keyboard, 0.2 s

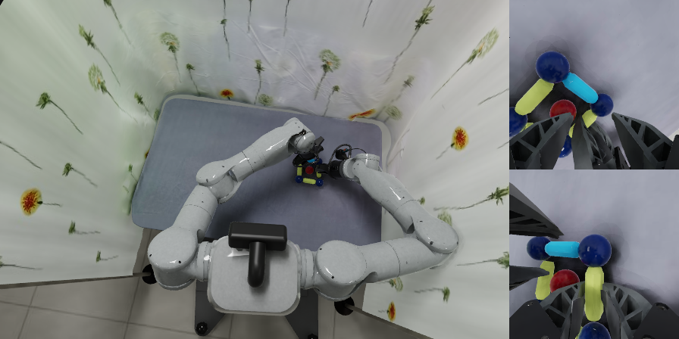R 283 1194 380, -43 86 26, 89 46 -3, 19. L 252 1155 418, 38 92 -1, 71 -29 64, 43. Camera 1216, 1 95 31, 100 -1 0

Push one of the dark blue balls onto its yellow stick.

R> x13 L> a11 r3 s6 i5 e6 j2 x1
